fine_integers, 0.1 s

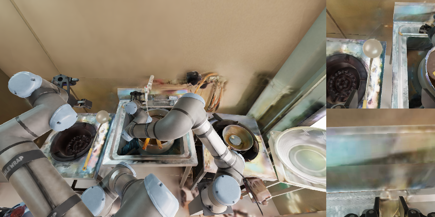R 718 135 97, 78 -8 -62, -10 -99 0, 30. L 376 375 428, 48 2 -88, 1 -100 -2, 88. Camera -112 -6 951, 65 -4 -76, -7 -100 -1
71819,13491,9687,27810,-1443,13523,3026,37610,37516,42752,-30207,-11,-7647,8756

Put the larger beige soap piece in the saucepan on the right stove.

71242,14136,10400,27821,-1447,13575,5,37611,37515,42751,-30208,-10,-7647,8760
